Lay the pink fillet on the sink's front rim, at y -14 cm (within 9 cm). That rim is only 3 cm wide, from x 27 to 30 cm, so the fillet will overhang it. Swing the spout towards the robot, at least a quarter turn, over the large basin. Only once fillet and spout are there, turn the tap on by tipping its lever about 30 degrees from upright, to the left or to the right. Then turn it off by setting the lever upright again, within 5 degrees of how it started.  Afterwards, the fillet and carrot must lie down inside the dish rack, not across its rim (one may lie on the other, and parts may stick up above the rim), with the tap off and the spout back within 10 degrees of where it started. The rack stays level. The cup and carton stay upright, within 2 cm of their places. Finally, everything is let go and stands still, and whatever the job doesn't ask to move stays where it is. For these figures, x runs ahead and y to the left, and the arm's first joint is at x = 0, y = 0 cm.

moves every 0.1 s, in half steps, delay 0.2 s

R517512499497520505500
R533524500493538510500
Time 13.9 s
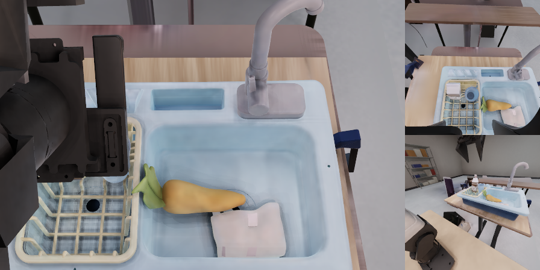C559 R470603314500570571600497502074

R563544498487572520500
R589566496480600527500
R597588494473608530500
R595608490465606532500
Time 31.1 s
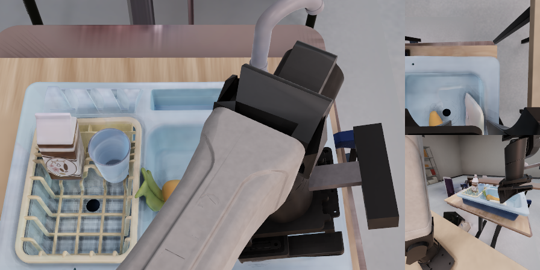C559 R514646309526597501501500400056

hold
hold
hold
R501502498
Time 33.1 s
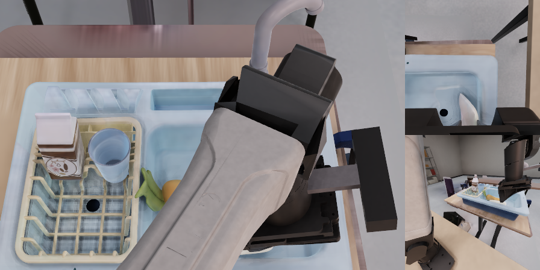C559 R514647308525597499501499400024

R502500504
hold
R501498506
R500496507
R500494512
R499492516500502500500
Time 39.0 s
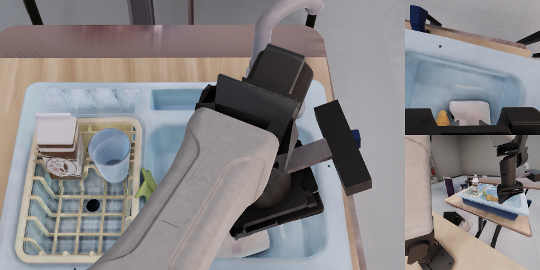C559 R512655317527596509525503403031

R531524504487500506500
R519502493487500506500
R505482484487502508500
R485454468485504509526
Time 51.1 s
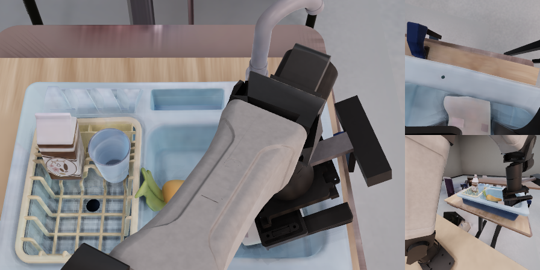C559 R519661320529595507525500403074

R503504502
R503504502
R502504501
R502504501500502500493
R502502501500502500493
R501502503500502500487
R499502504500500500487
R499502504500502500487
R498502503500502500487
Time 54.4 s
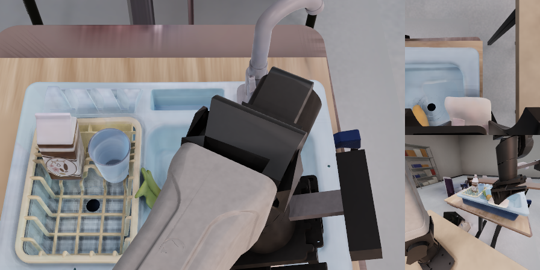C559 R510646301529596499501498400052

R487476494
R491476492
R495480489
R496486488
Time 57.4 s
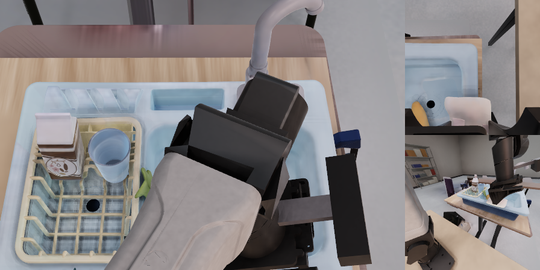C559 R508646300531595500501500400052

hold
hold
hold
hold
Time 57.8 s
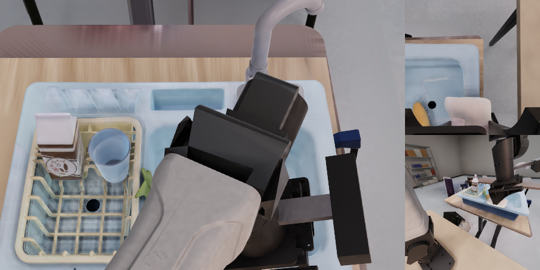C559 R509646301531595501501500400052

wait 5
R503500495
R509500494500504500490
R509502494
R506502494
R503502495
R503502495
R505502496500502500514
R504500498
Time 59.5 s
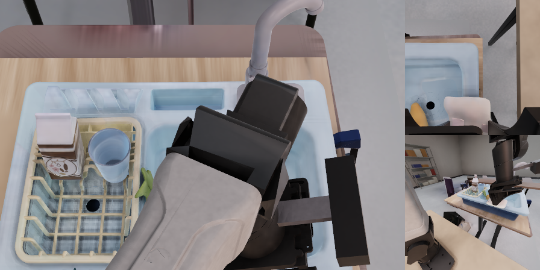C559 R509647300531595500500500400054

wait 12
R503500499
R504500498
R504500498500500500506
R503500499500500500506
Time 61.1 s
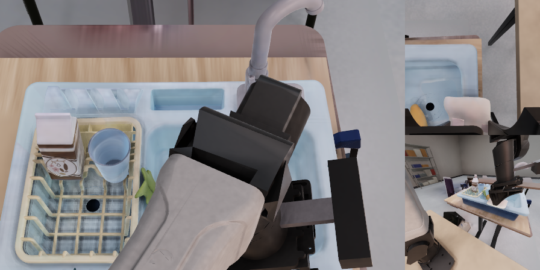C559 R509647300531595500500500400055

hold
hold
hold
hold
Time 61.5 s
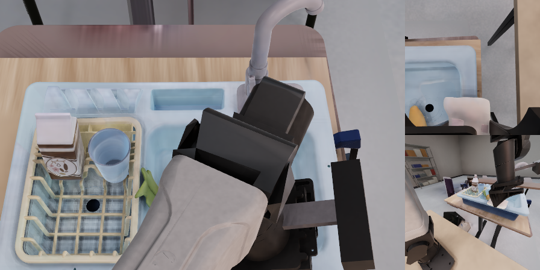C559 R510647300531595499499500400061

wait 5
R499500502500500500505
R499500502500500500505
hold
hold
hold
hold
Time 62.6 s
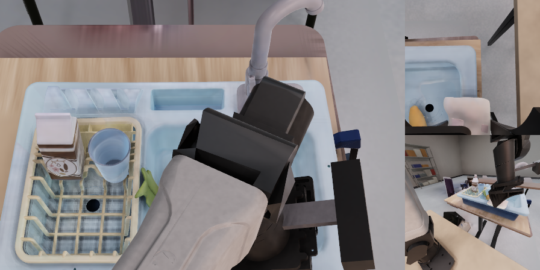C559 R510647300530595499499499400066

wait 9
R500498500500500500508
R500498500500500500508
R500498500500500500505
hold
hold
hold
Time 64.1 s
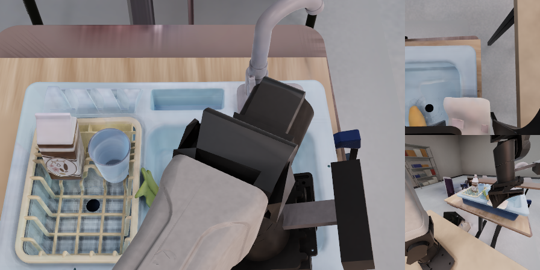C559 R510647300530595499499499400074

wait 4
R498490496
R497482493497500501500
R497474493
R496468492
R490456482492500504500
R487444472488498507500
R495434508503488499500
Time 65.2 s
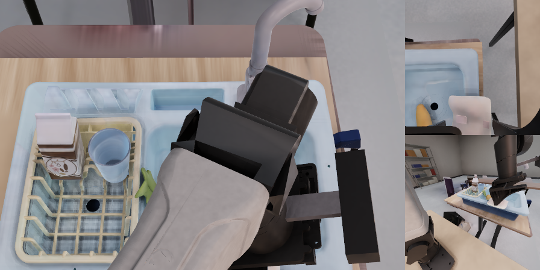C559 R510643301531595501499501400074

R503432547519476493500
R514418607541458481500
R522402660558444474500
R519390687570436470500
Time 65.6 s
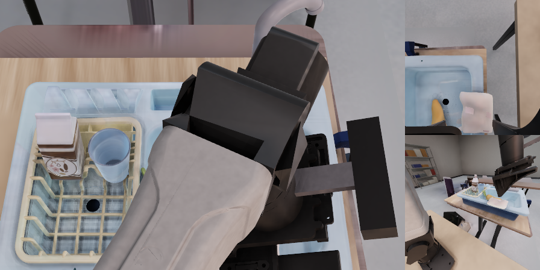C559 R512631306535593509505508400074

R516384690573434469500
R510384679570434470500
R506380676570434470500
R503398660561442476500
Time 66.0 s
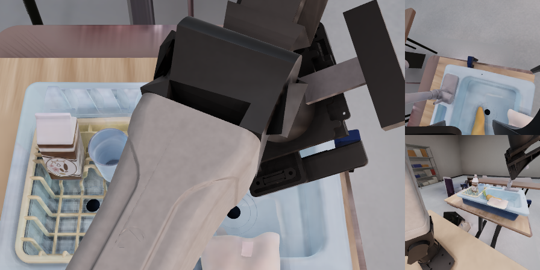C559 R516618328541580544530534411074

R502416640552450479500
R509472611531468489500
R517518588516484498500
R523562570500496507500
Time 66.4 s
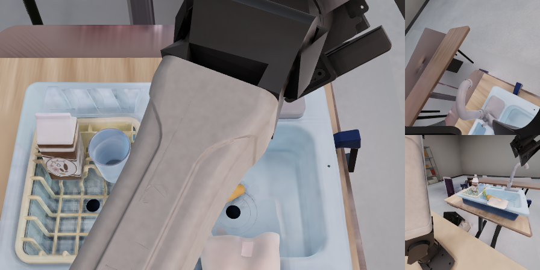C559 R519606351535560572553551432074

R525586560491502511500
R518568550492500509500
R509544537497500505500
R502514518
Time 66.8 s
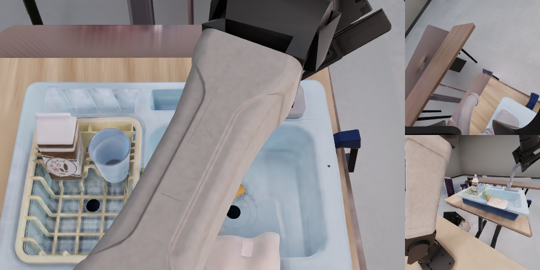C559 R523616362532562572553551433074

R497494508
R498488506
R498488506
R498492503
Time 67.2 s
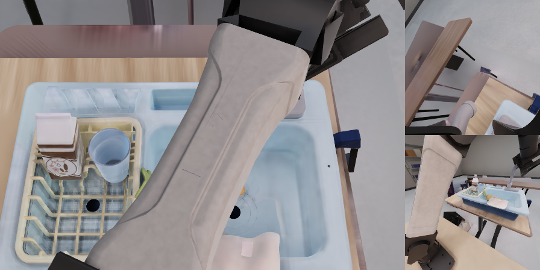C559 R524621365531564571553550432074

R498494503
R498498503
hold
R508504488497504512500
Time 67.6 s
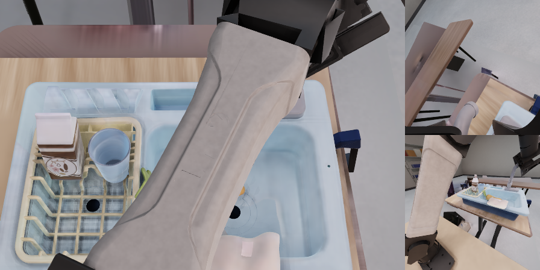C559 R524620365531563571552551432074

R518512476492508523500
R521518461487512530500
R526528445481514536500
R525530437482512531500
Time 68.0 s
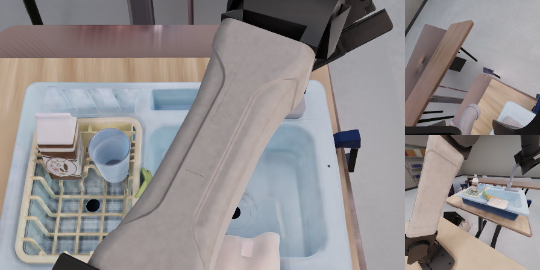C559 R526618365530563571548555431074

R521522442484510525500
R510520434481504518500
R503518426477502516500
R494514415476502515500
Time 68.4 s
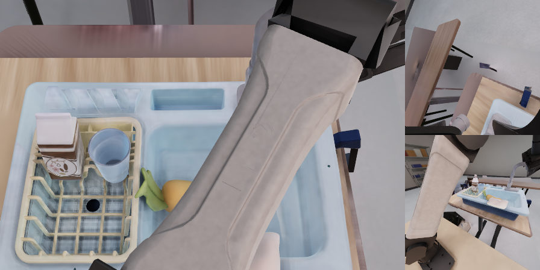C559 R532619359528569567537556426074

R485508402474502514500
R479494408479502510500
R474482416487502506500
R468478429491500503500
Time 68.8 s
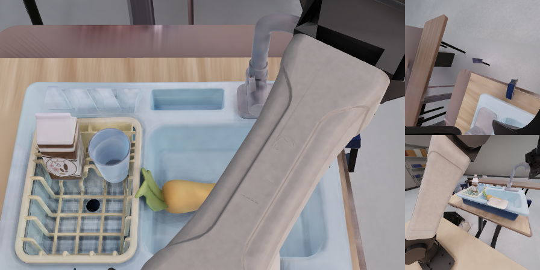C559 R533622350525576560530552420074

R463480435493498503500
R472482451
R479486462
R487488472
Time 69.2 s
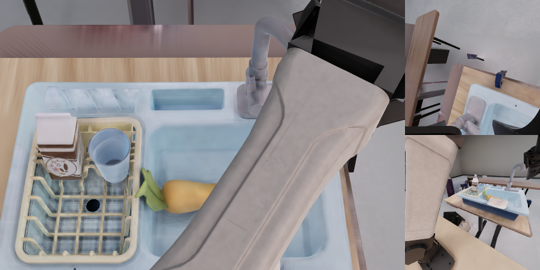C559 R530621344524578557529551419074

R489490473
R488490475
R488488475
R489488476
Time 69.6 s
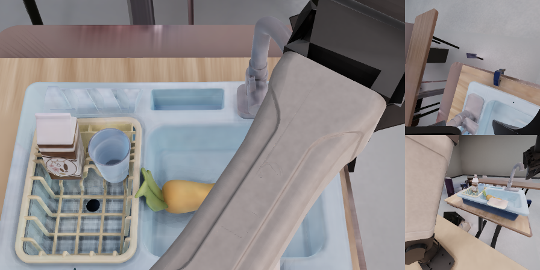C559 R530620343524579557529550418074

R492490483
R496494488
R498502496
R498506499
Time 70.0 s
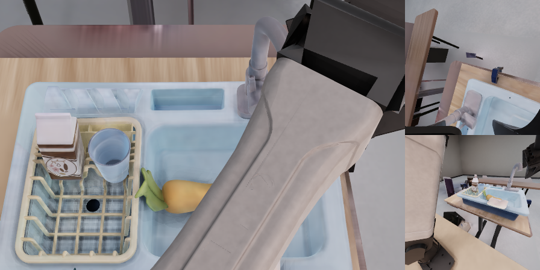C559 R528618341524579557529550419074

R500506500
R501506503
R501504503
R501504503
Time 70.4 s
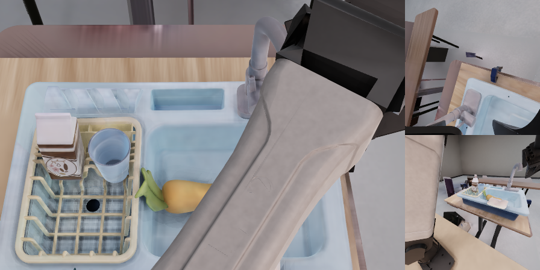C559 R528618340524579557529550418074

R501504503
R501504503
R501504503
R501504503
R519500496505490489500
R537496491510480478500
R561488483515466462500
R576472483524456449500
R563456491531460442495
R543446497532466440495
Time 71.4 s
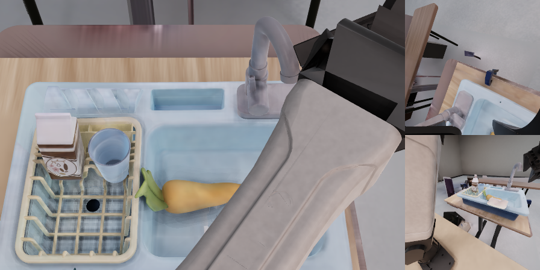C559 R534623335522578559542547422074

R507438514534472427491
R486432532538474413494
R457436536540470402487
R442434541540468395494
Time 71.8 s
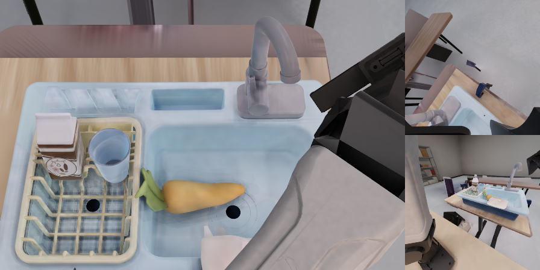C559 R537624330528568568561542433062

R434438535539468394487
R433442530539470397494
R442450534539474411487
R454456541539476425500
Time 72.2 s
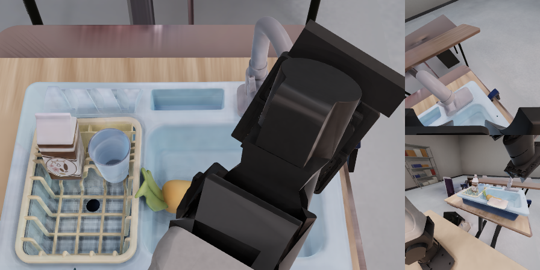C559 R519626332533544583589513457039

R474440569551474445495
R482428586560470460500
R501462575539482480500
R508520550513492494500
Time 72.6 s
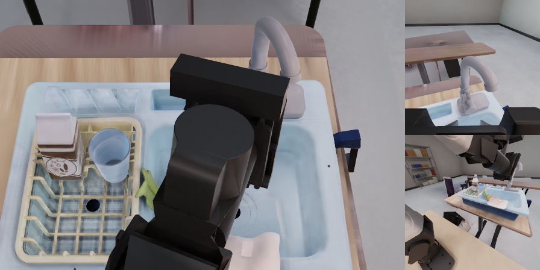C559 R512627337529526592596494471035

R505530525
R503514517
R501494513508500498500
R500488512508500498500
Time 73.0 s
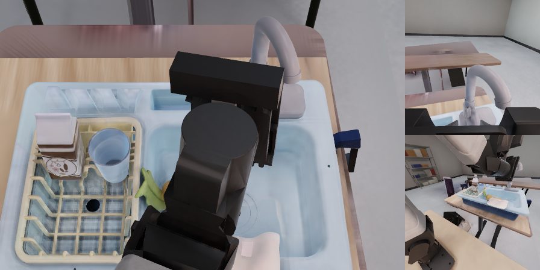C559 R512630344525520595597493476035

R500488512508500498500
R501490510508500498500
R501492510506500499500
R501498506
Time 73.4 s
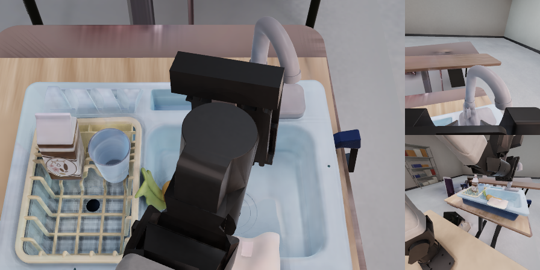C559 R512629344525519595597493476035

hold
hold
hold
hold
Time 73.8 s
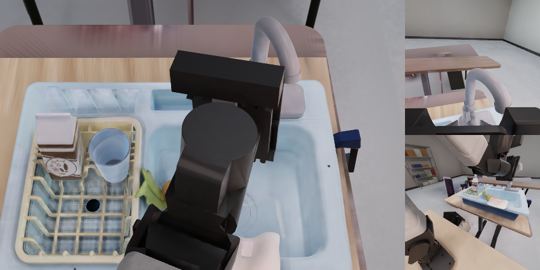C559 R513628345525517595597492476035

hold
R505500515500500500495
R508500532502502501495
R510504540
R513498542503500499500
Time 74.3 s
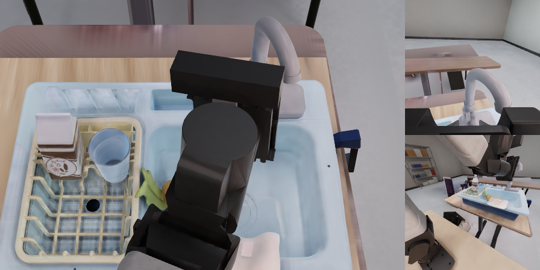C559 R513629346525517595597492476030

R506482530506500499500
R503472521508500498500
R501468513508500498500
R501468513508500498500
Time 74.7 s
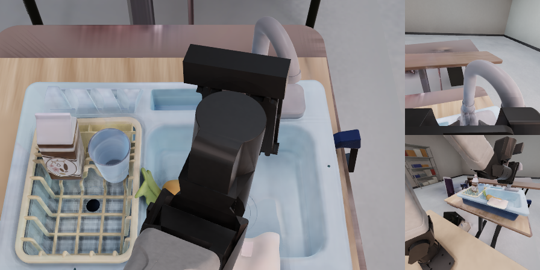C559 R515634350525520595597493476029

R500472512507500497500
R500472512507500497500
R501476510506500499500
R499486504
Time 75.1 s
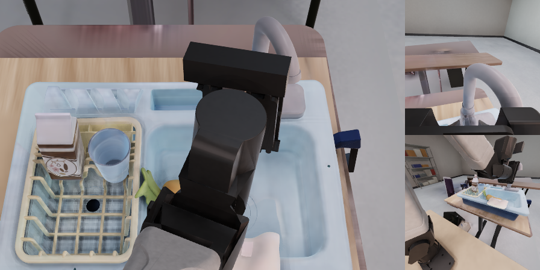C559 R515632351525518595597492476029

R499494502
hold
R487506501496498502500
R475512502495496504500
